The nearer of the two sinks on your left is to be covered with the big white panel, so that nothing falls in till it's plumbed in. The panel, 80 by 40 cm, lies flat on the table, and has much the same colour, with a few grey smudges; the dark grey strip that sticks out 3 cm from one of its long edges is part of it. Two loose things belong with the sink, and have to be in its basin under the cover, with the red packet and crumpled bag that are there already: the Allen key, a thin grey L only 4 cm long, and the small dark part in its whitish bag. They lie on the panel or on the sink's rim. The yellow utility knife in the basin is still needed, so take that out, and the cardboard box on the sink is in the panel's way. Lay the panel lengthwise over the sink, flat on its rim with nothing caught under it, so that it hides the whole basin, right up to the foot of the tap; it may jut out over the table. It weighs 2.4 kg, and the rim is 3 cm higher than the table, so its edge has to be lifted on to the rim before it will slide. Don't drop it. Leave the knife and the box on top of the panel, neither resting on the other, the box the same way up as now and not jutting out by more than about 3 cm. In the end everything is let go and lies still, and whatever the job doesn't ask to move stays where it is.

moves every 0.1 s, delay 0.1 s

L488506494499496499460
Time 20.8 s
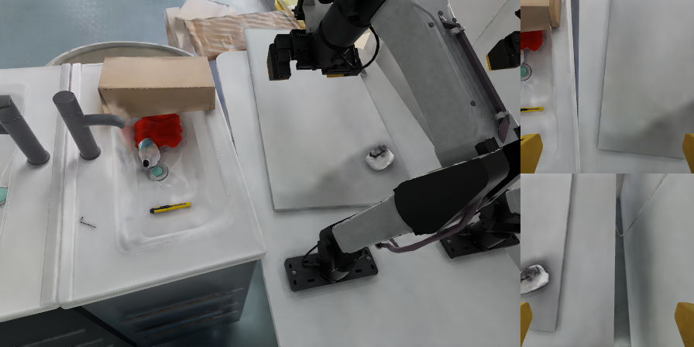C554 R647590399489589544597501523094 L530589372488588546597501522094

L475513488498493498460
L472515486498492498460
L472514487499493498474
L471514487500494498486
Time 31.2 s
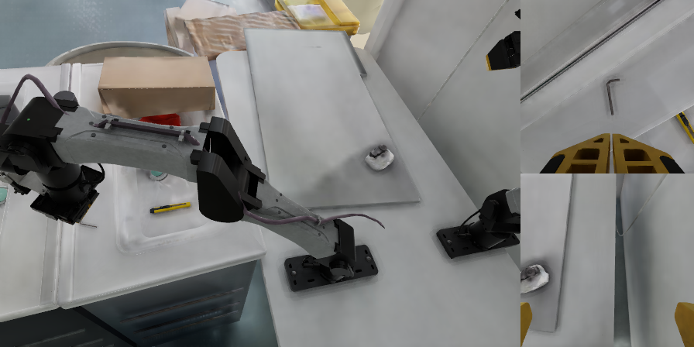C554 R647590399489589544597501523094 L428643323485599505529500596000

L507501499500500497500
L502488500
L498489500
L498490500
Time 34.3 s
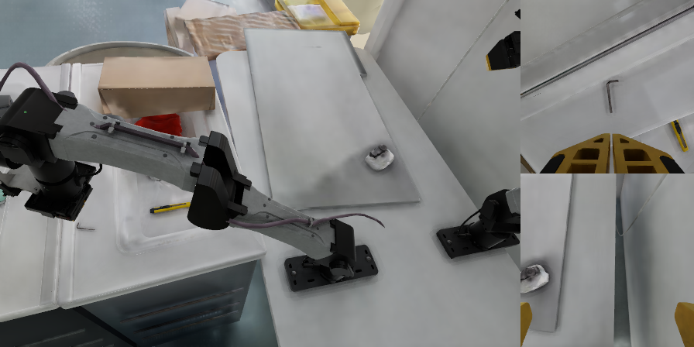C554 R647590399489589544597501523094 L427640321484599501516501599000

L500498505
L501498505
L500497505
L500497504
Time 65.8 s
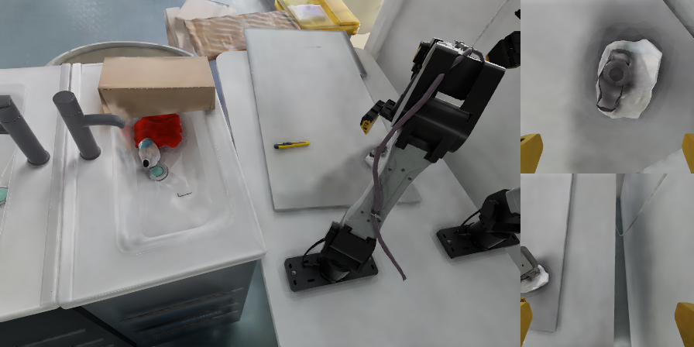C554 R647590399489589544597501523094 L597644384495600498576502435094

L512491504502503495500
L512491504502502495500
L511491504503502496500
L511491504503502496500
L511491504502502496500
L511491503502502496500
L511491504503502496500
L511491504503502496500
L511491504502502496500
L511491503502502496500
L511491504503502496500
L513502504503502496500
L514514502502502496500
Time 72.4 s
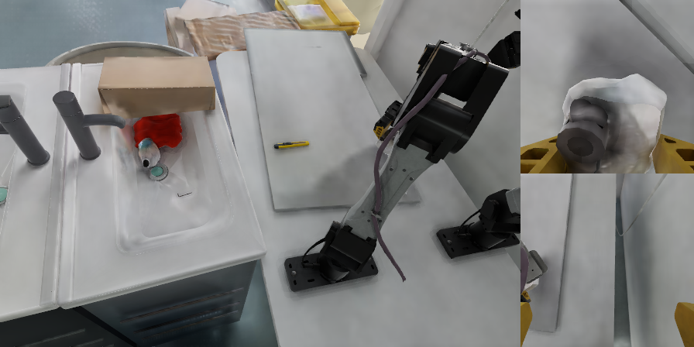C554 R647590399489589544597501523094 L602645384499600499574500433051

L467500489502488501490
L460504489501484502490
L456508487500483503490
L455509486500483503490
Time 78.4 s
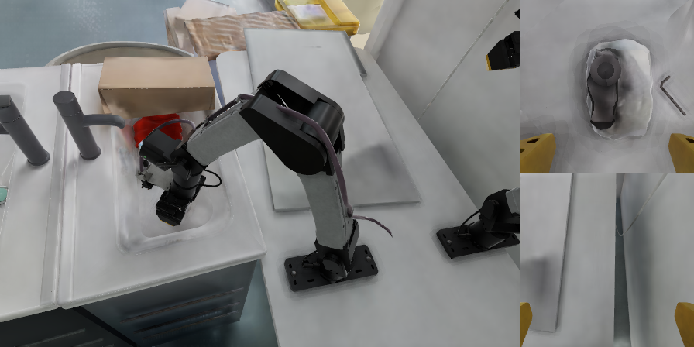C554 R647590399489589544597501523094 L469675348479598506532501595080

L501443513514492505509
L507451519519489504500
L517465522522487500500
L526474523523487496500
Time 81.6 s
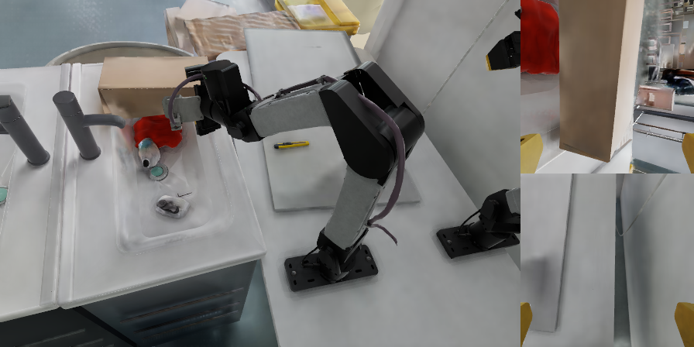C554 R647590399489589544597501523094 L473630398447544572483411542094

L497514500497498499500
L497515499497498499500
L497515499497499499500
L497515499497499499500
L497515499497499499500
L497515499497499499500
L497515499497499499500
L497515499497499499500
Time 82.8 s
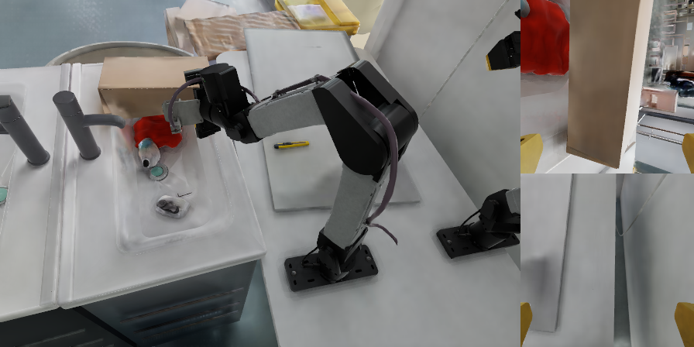C554 R647590399489589544597501523094 L472633398446546571481412543094

hold
hold
hold
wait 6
L497505503
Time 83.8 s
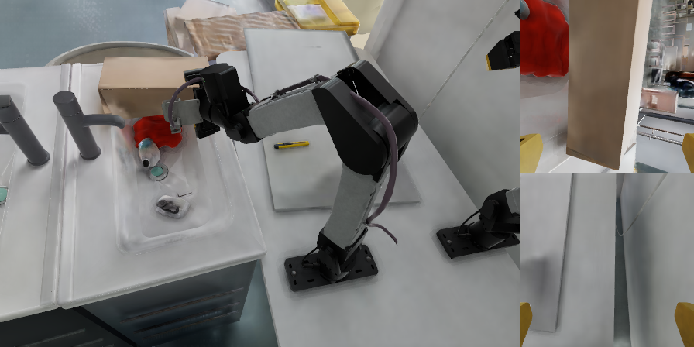C554 R647590399489589544597501523094 L472633398446545571482412543094

L495508505
L494509507
L494504507
L493499508
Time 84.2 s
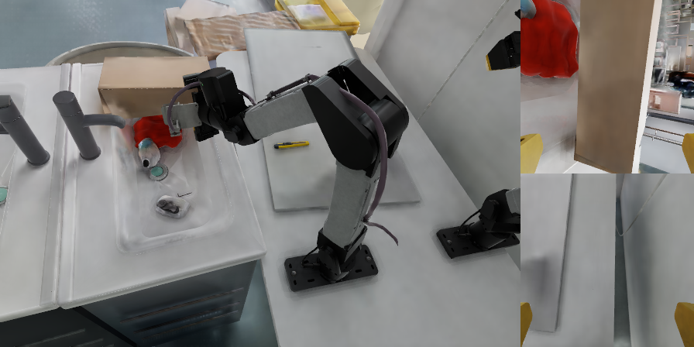C554 R647590399489589544597501523094 L471637399446547570481412544094

L494498508
L494500508
L495500507
L497498506
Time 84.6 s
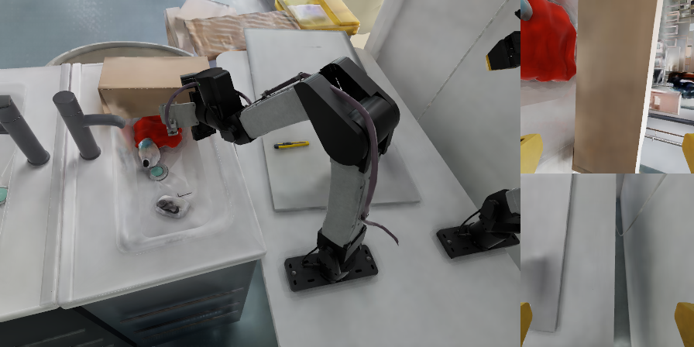C554 R647590399489589544597501523094 L469638401446547570481412544094

L498496504
L499495504
L499495504
L499495504
L499495504
L500496504
L500496504
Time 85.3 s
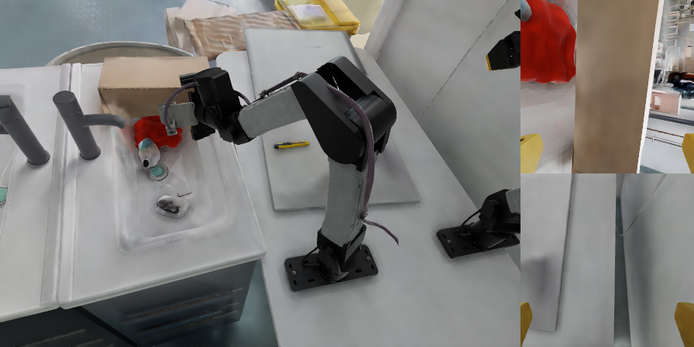C554 R647590399489589544597501523094 L468638401446546570481412544094

L500497503
L500497503
L500497503
L500498502
L500498502
L500498502
L500498502
L500498502
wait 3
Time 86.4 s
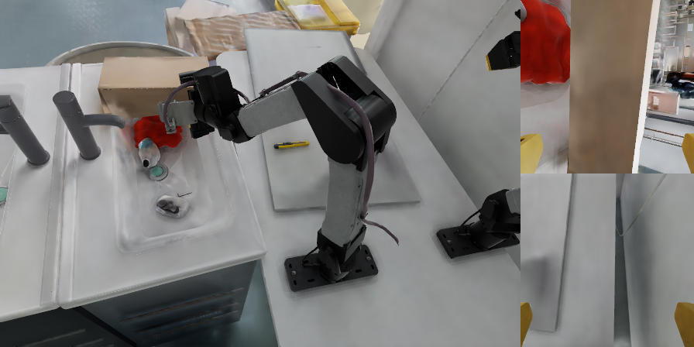C554 R647590399489589544597501523094 L468637402446546570482412543094

hold
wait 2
L496505505
L492509511
L489513515
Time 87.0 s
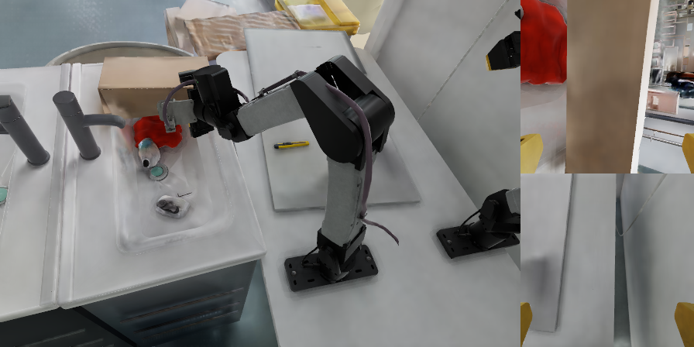C554 R647590399489589544597501523094 L467638403446546571482412543094

L488513516
L488516513
L489519509
L492523505
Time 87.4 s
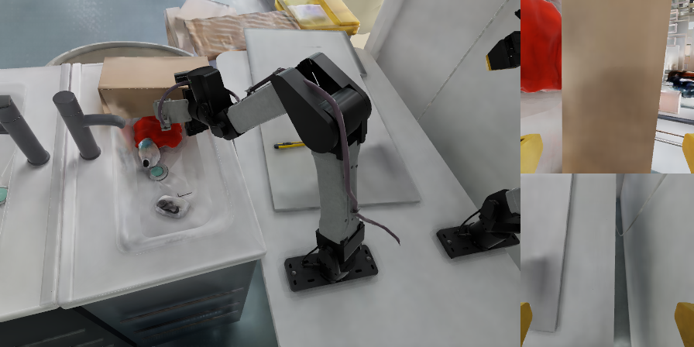C554 R647590399489589544597501523094 L463643408446546571483412544094

L494525503
L494519502502499501500
L496518500502499501500
L498518499505500502500
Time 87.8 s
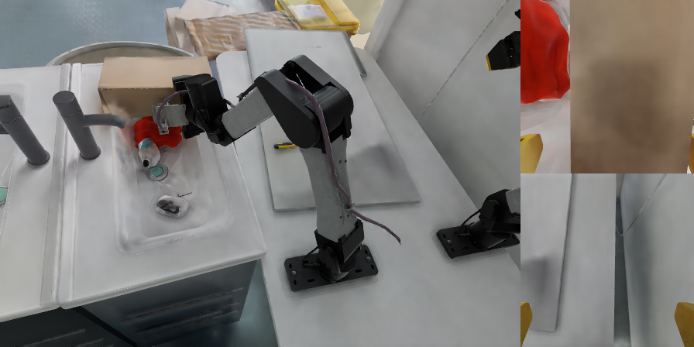C554 R647590399489589544597501523094 L461648411445542572486410541094

L499518498507500503500
L500519497509501504500
L502521495509502504500
L503523495509502502500
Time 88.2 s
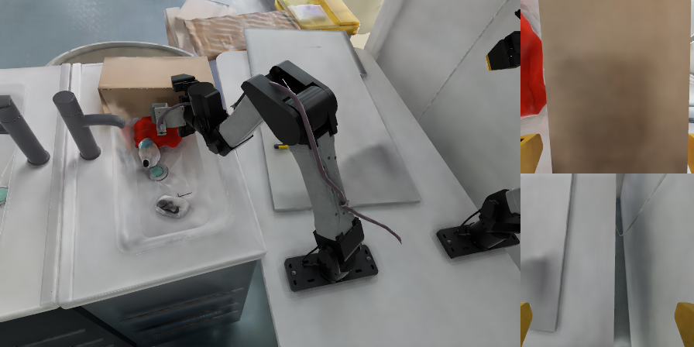C554 R647590399489589544597501523094 L458647414441525577497404529094

L504523495508503501500
L504519495506503500500
L503516495504503499500
L503515495501502497500
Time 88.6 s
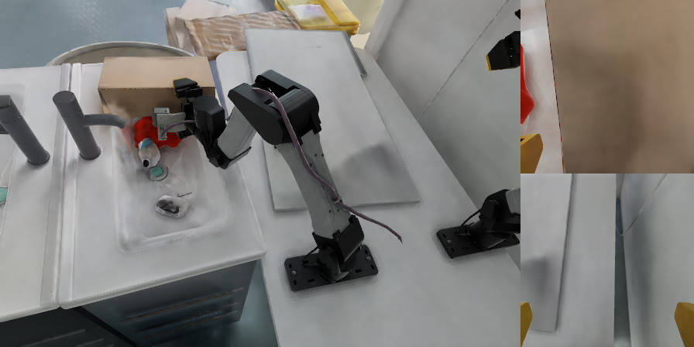C554 R647590399489589544597501523094 L458649415441511580505402517094

L502514494499502496500
L502508495497502495460
L503503495496502495460
L503498495496501494460
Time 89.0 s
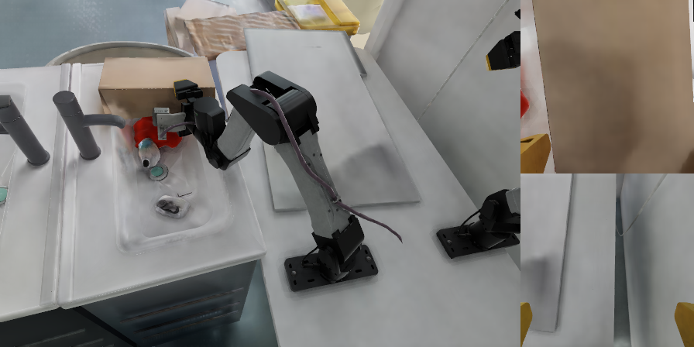C554 R647590399489589544597501523094 L458648416441509581506401515082

L503491495496501494460
L503493495497500495460
L503497494499500496490
L502500493499500496490
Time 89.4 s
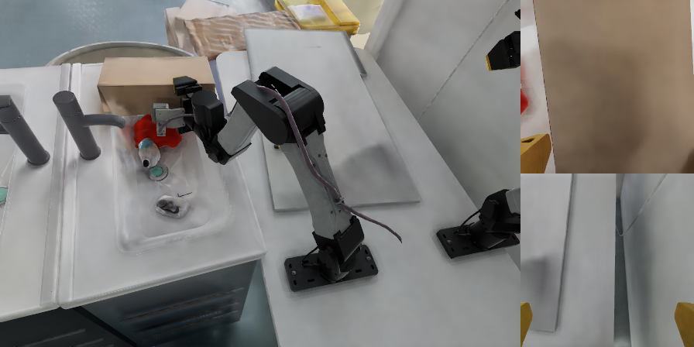C554 R647590399489589544597501523094 L458646416442514580504402519082

L502501493499500496490
L502501493500500496490
L502501493500500496490
L502501493500500496490
L502501493500500496490
L502501493500500496490
L502501493500500496490
L503500494500500496490
L503501495500500496490
L502503496
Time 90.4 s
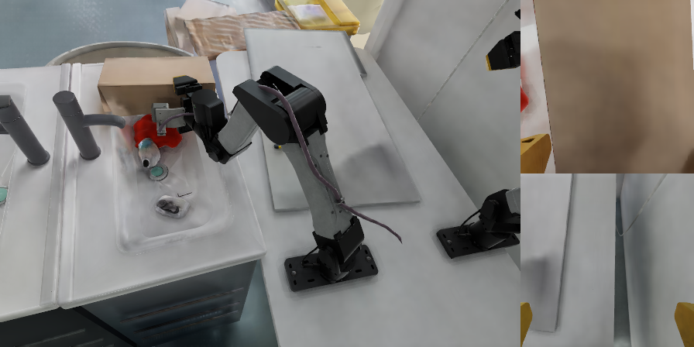C554 R647590399489589544597501523094 L459646415442515580502402520082

L502504496
L502504496
L502504496
L502504496
L502504496
L501504497
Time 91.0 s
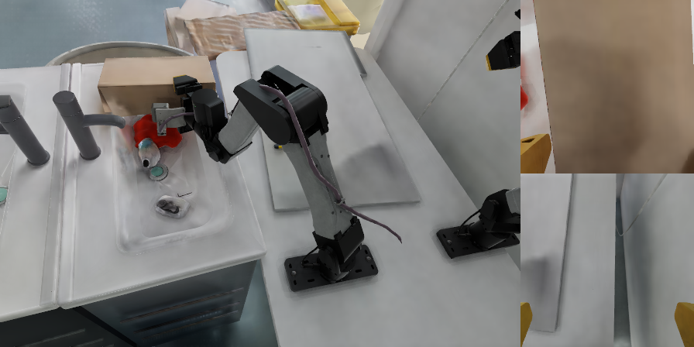C554 R647590399489589544597501523094 L459645415442515580502402519082

L500504497
L500504498
L500504498
L501491497
L501478495
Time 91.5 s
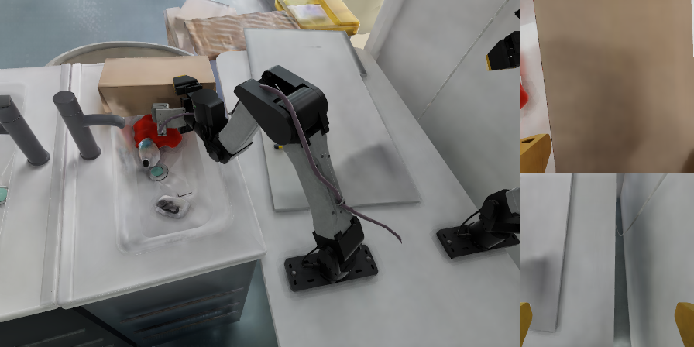C554 R647590399489589544597501523094 L459645415442515580501402519081

L501464494
L500457495
L507450501502501504490
L514442508503502507490
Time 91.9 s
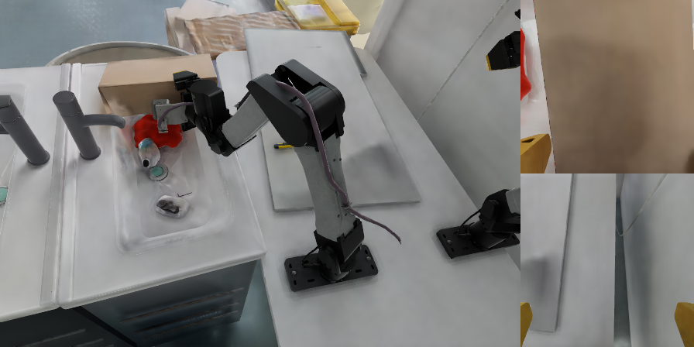C554 R647590399489589544597501523094 L461641413444523580494403523081

L523443518505504509490
L531448527506505511490
L530460527505504510490
L531471525503503509490
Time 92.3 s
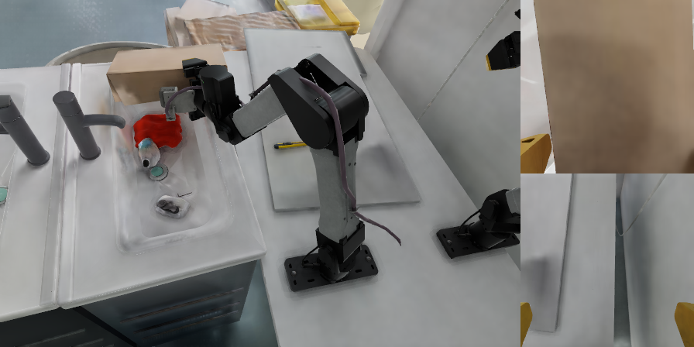C554 R647590399489589544597501523094 L467633415447524581493403524081

L529473523503502508490
L525470522504501509490
L527466524505502509490
L529466525505502509490
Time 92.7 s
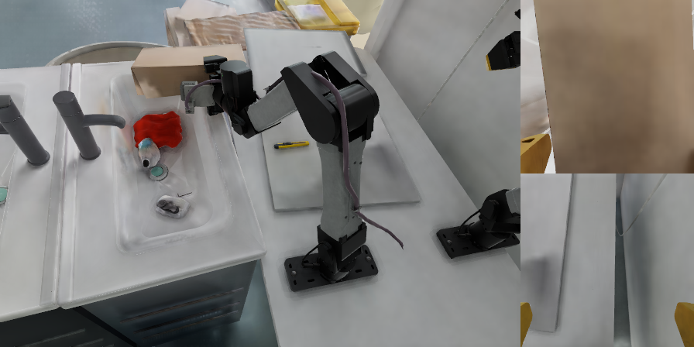C554 R647590399489589544597501523094 L480635423453526584494404527081

L526466523505501509490
L528467525505501509490
L528467526505501509490
L525465524506501509490
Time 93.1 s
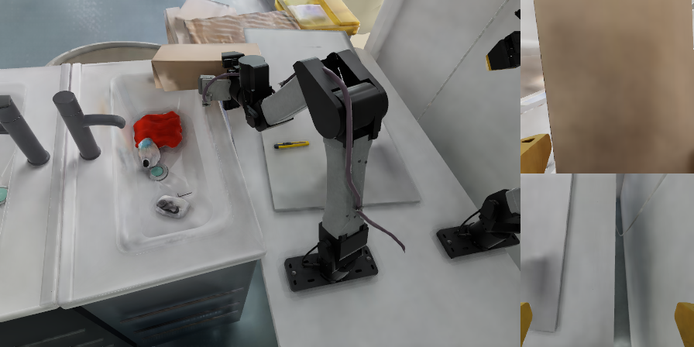C554 R647590399489589544597501523094 L491635429457528586495404529081

L526463527507501509490
L527462529507501509490
L524461529507501508490
L525459532508502508490
